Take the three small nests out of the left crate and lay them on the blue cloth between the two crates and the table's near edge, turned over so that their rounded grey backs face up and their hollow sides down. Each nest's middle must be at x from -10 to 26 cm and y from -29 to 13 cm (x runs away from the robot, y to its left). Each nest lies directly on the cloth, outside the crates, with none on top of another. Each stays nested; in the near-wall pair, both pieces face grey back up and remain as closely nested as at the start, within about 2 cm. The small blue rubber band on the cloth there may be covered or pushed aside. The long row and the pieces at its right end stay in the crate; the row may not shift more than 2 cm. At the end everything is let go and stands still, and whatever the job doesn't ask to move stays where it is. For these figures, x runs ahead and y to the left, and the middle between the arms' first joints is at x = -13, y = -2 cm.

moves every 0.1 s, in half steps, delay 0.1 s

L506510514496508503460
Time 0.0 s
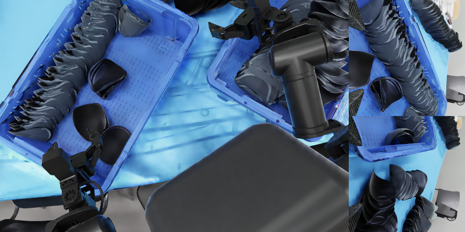C581 R531699367440557556569501573095e588661249 L423702272465557574591503541095e484653151

L513520529496514504461
L521530544494522508465
L525536553491528509479e406508514
L526536555491534509493e395504519
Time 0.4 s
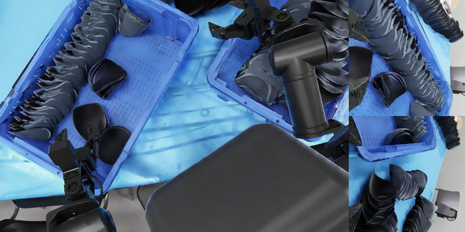C581 R531699367440557556569501573095e588661249 L426706278472559576595508530060e477655153

L523536554490536511500
L524536552490536511500
L522532551492536512500
L518528545494534513500
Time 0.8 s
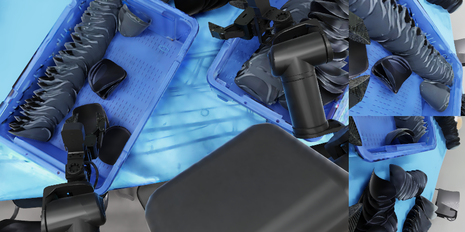C581 R531699367440557556569501573095e588661249 L432714290489563577599517501056e458655159

L519530543494534513500
L518530540492536512500
L514528538492536512500
L511524537494534513500
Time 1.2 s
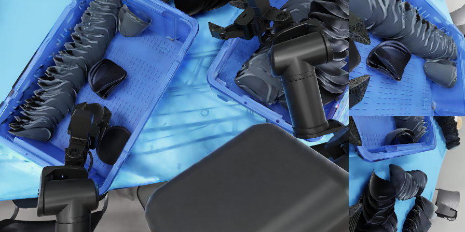C581 R531699367440557556569501573095e588661249 L436720298503566575594524475056e446654168

L514524536494534513500
L514524534493534514500
L511522532493534514500
L512522530493534514500
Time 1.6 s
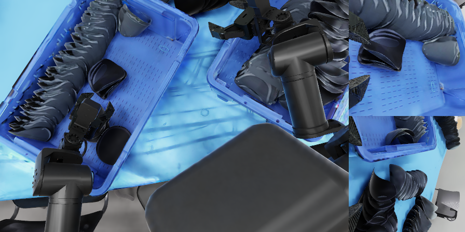C581 R531699367440557556569501573095e588661249 L440725304515570569582530452056e438653177

L507522530492532516500
L504512520496518509500
L505508518496516507500
L510514516494520508500
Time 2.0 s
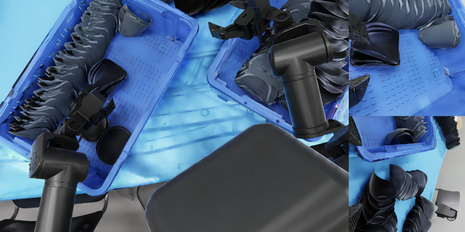C581 R531699367440557556569501573095e588661249 L441728308521575563571533437056e434651186

L508512520496520509500
L503506513497512505500
L503508508497510505500
L506508510496512507500
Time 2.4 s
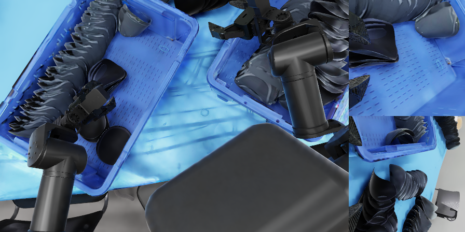C581 R531699367440557556569501573095e588661249 L442730310523577559563535430056e433650191

L507508512496514507500
L506508514496514507500
L504508511496512507500
L504504506498506504500
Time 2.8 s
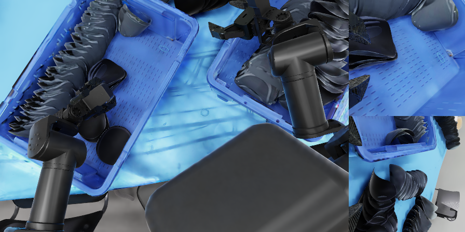C581 R531699367440557556569501573095e588661249 L443732313525580555554536424056e432649195

hold
hold
hold
R500500500500500500460 L508526515
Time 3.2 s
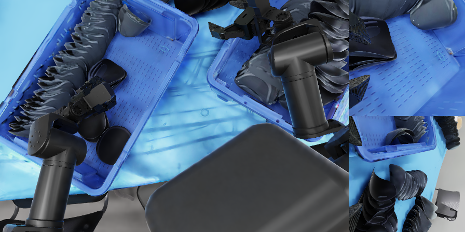C581 R531699367440557556569501573095e589661250 L443732313525580554553536423056e433650198

R500500500500500500460 L514548531502498501500
R500500500500500500460e528494507 L517550533
R500500500500500500476e538490510 L512542526
R505504498499498497491 L505530521
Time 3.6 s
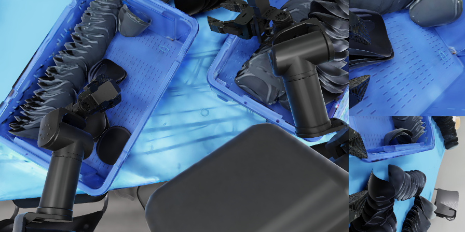C581 R530698367440556556569502572056e590661250 L446740318524580555553537424056e436651204

R502502496 L504522515
R499502497 L502510510500500500460
Re514496503 L500502504500500500460
Re514496503 L499500502500500500460
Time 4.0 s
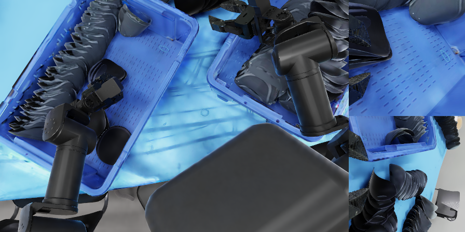C581 R531698367440557556569501573051e593660251 L447743321524580555553536424039e439651208

R503502499 L500500500500500500470
L500500500500500500476
L500500500500500500476
L500500500500500500476
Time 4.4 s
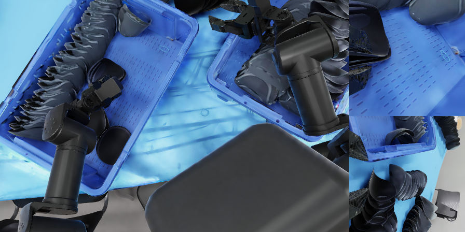C581 R531698367440557556568501573051e595659252 L447743321524580555553536423025e439651208

R489500481498496499500 L509486495506502501490
R480498463495492497500 L518472491512504499490
R468496446491484496500e532488507 L527462482514506498490
R463494439488480496500e540486513 L529454478516508499490
R476496455493484496500 L524462483513506500490
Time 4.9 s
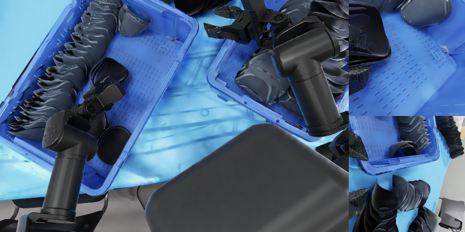C581 R526698359437561548563504578051e598658252 L451738319527575560550542425024e437652201

R473494451491484500500 L523460480514506503490
R468494439486480502500 L527450478519508503490
R469492445487480503500 L527454478517506502490
R470490447488478505500 L528454474518506504490
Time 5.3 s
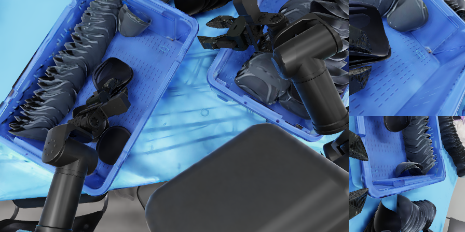C581 R520697348431564534552511584051e602657254 L456729315529568567546551428024e434651191

R466488443486476506500 L532444471521508506490
R475490456488482505500 L526456475516506503490
R475486461489482508500 L526456475518504504490
R472484453486478511500 L529444472521504506490
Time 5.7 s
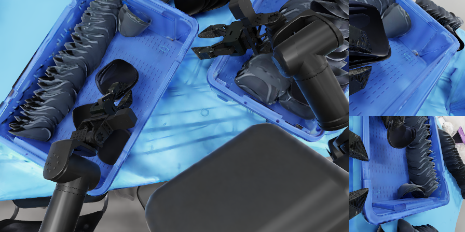C581 R513695336423562515537523590051e604655258 L462718310529559575540564435024e432649180

R477488464489482508500 L528456471515506505490
R478486467489484508500 L525456472517504506490
R472482457486480511500 L527446473521504506490
R478484467488484510500 L527456473516504503490
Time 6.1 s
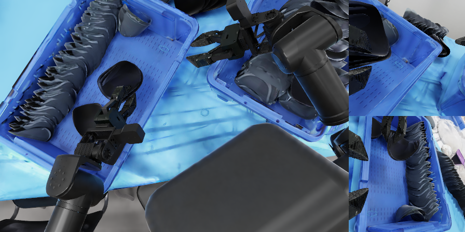C581 R509692328419558501524533591051e605654260 L467709306529551581536573442024e431647173

R477482469488484510500 L527456473518502504490
R470476461485482513500 L528446471521502506490
R475480470490484511500 L527458473515502505490
R468470466487484513500 L528452471517500506490
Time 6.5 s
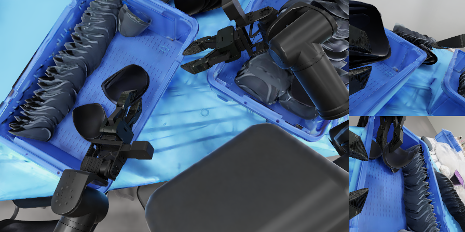C581 R503688319415550484509544590051e604654265 L473699300529540587531582452024e431643164

R459456453480480517500 L535436466523500507490
R445438453480484519500 L543436463524500505490
R439428456481488520500 L540444464521498503490
R459450475489494513500 L525470477511500501490
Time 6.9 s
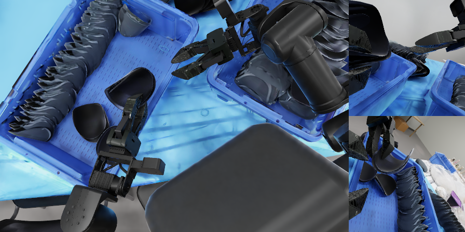C581 R495679310413538469495555583051e600654268 L479687295526527593527590466024e431641159

R485480495 L512492490
R497496501
R497496501
R499496502
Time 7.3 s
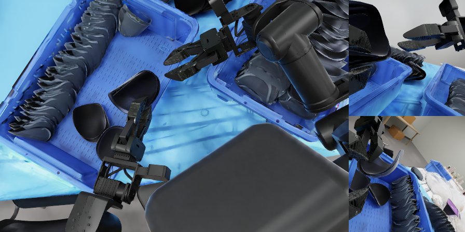C581 R492675308412534466491558581051e597656268 L481685293527525593527591468024e432640156

R499498502
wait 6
R482508491498502499500
R465516480494504499500
R455520473492504498500
R453520477490504497500
R463512484494502499490
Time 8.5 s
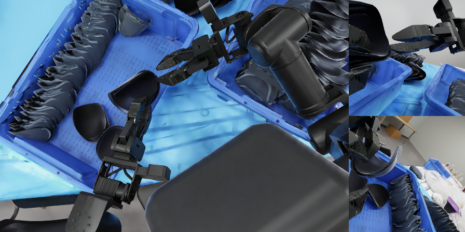C581 R485678305412534468494561579051e593658266 L481685293527525593527591468024e432640156

R474508489498500499490
R487506496500500500460
R495502497500500500460e506498505
R500502500500500500467e511496505
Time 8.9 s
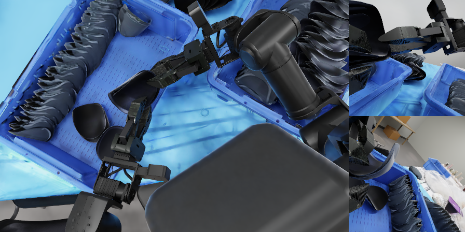C581 R481680304411533468495562578025e589659265 L481685293527525593527591468024e432640156

R503502495500498500485
R499500493500498500491
R499500493498498499491
R499500493498498499491
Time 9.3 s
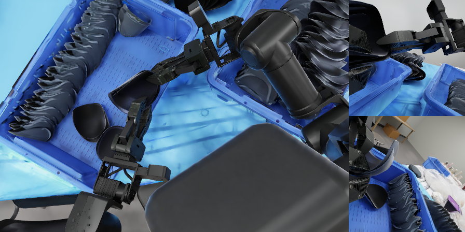C581 R481680304411534469496562579010e590658266 L481685293527525593527591468024e432640156

R499500493 L499500497500500500532
R499500493 L498498495500500500532
R501500494 L493492474500500500529
L489488454500500500514
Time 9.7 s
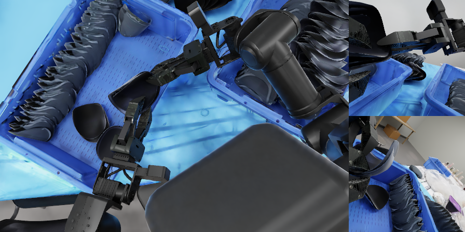C581 R481680303411534468495562578010e590658266 L480684292526524593527591469046e431639155

R508498502502500501491 L490492448498500499505
R515498505506498501491 L491492451
R535498511514498498491e545484509 L494496471498502499508
R552500517521498495491e561478508 L499502488497502501508
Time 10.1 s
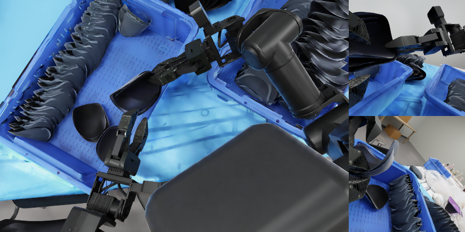C581 R483679304412535468494558581010e594657266 L477682282526525593527591468057e426631151

R570506517526496493491 L492510498497504505506
R575508515529496492491 L485516499494506508500
R563508509521496493491 L484516501494506508500
R563512500524496492491 L476522504492510512500
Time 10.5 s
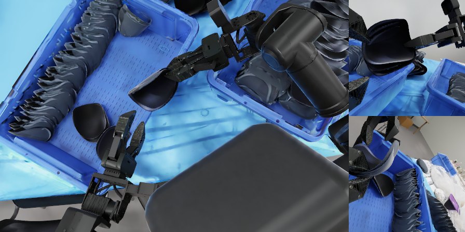C581 R496679307414543473494543590010e607652265 L475684282528529592522591465062e424628152

R570518494529494492491 L465536503488514519500
R555518492520494492491 L466526506492510516500
R552528481522494491491 L468528506488512519500
R555532474533492492491 L463540506482518522500
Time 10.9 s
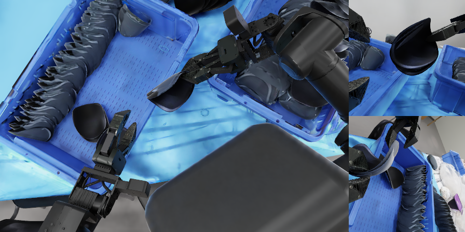C581 R506682307417551478492528596010e616647261 L470690282532539587509590457062e421626154

R543528472519496494491 L467524508489512517500
R535534466517494493491 L468522511489512517500
R534540463530492493491 L470536507482520522500
R533552447536490491491 L460538514482522527500
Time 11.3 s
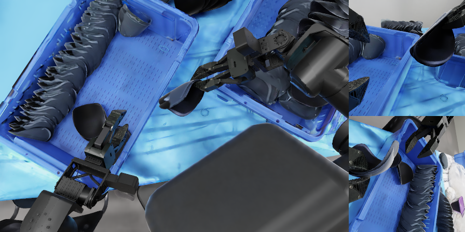C581 R514688302420559487488506599010e626641252 L463699283535555576489583445062e418626159

R525556441533490492491 L462536514482522527500
R516554441532488494491 L467536513480522526500
R513554446532490494491 L471532514481522524500
R509552451532490494491 L472530515483522525500
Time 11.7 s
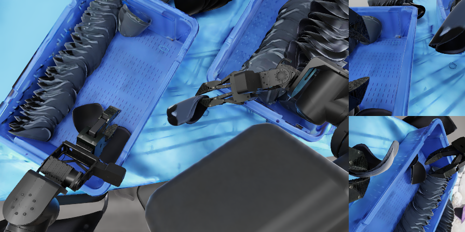C581 R517698293423564499481479596010e632634243 L457707285534572561464570438062e416629168

R504550455531490495491 L472530515482522527500
R503546463533490496491 L476528513480522526500
R502544465533490496491 L478526514481522524500
R499542470535490497491 L479524514483522525500
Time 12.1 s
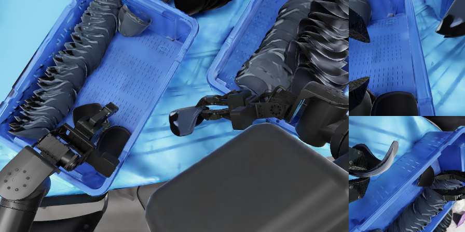C581 R517706288425565509475458587010e634631240 L452713286528584546445554436062e416632177

R499540475535490497491 L480526513482522527500
R500538478533490496491 L483524512480522526500
R498536481534492499491e491508478 L482524509480522526500
R495534487536492500491e487512476 L482522509480522526500
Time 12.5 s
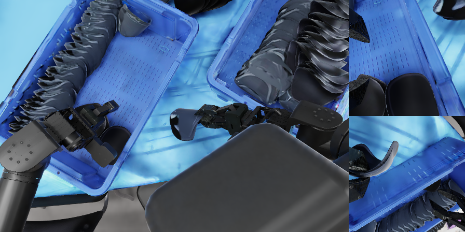C581 R517713285425563522468437571010e634631238 L447719287517594530427532440062e417635191

R496534489534492499491 L483522507480522526500
R495530493534492499491 L485520508482524527500
R495528497537494498491 L484520505480522528500
R496528500537494498492 L485520504480522528500
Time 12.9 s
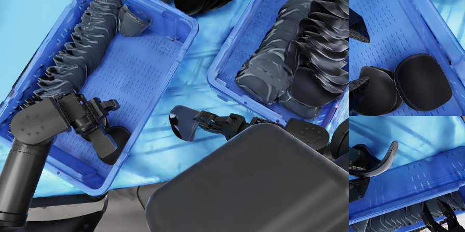C581 R516720284424555535463419546010e631634234 L442724288499599512413505451062e420636206

R494526499536494500492 L487518505481522529500
R497516501520496501492 L492510503489512517500
R497514501518496500492 L495508502489512513500
R496510507524496501492 L487512496487512518500
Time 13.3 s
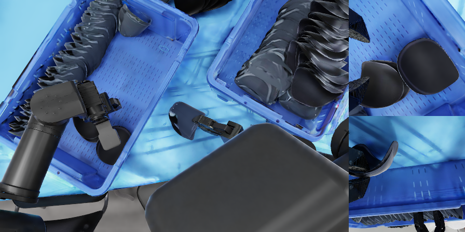C581 R516724284423548541462413531010e628637232 L440726288487599504409489460062e423636216

R496516503522496500492 L493512501488514519500
R496514504522496500492 L492512498487514518500
R496514507522496500492 L490510497487512518500
R497514505522496500492 L491508500488512519500
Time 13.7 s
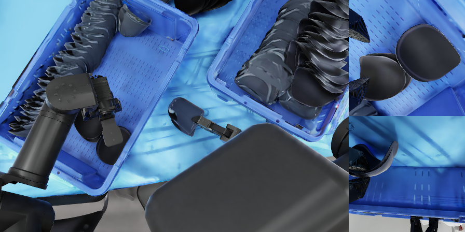C581 R516727285422541546461409515010e624640231 L438728288474597497408474469062e427636223

R497508505518498500492 L492506498491510513500
R496504503507500499492 L498504499495504506500
hold
hold
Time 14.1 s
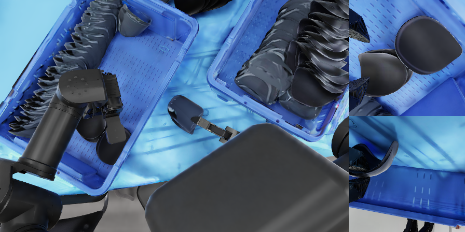C581 R515728286421537549461408506010e622642230 L437729288467594494409466475062e431636227

hold
hold
R500500500500500500540 L490528497496502503500
R500500500500500500540 L481556497495502506500
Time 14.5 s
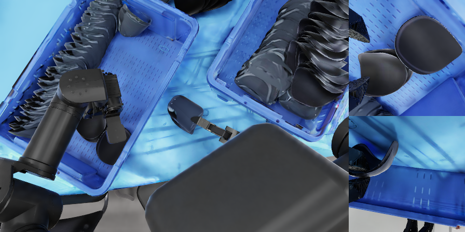C581 R515728286421537549461408506013e622642230 L437730288466594494409466475062e432636228

R500502500500500500534 L479558494494502508500
R500502500500500500516 L481548493494502508500
R498500499500500500506 L485534495
L488526496
